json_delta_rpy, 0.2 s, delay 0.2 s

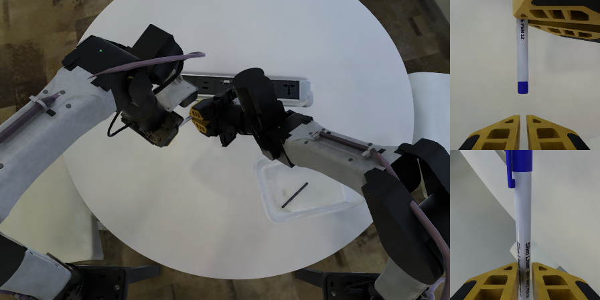R 355 70 95, 28 82 -50, -63 -24 -74, 8. L 295 127 139, 2 -9 -100, -57 -82 7, 4. Camera 71 -8 725, 31 2 -95, 3 -100 -1

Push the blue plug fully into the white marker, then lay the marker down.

{"right": {"position": {"x": -1.6, "y": -4.0, "z": -5.6}, "rotation": {"roll": -5.5, "pitch": 2.2, "yaw": -0.3}, "grip": 0.00}, "left": {"position": {"x": -20.5, "y": 15.2, "z": 7.9}, "rotation": {"roll": 0.1, "pitch": 0.3, "yaw": -0.2}, "grip": 0.32}}
